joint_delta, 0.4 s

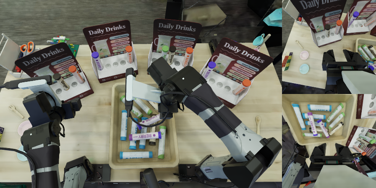R joints 37 88 89 -81 2 -54, 247 -78 188, 16 9 -98, 99 0 17, 44. L joints 20 49 45 -42 7 8, 268 321 183, 70 12 -71, 16 -99 -1, 49. Camera -13 3 844, 43 1 -90, 0 -100 -2

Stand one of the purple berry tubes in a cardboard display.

R602606579420522410499 L504505507492512511501
